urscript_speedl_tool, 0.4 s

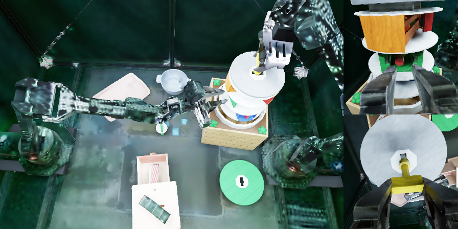R 236 504 377, 2 100 0, -13 0 -99, 42. L 163 650 350, 96 0 28, 28 1 -96, 23. Camera 927, 0 91 41, 100 -1 0

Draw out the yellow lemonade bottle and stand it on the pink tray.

speedl(in_tool([0.002, 0.001, -0.001, 0.00, 0.00, 0.00]), a=5) # right
rq_move(255) # right
speedl(in_tool([-0.001, 0.001, 0.000, 0.00, 0.00, 0.00]), a=5) # left
rq_move(158) # left
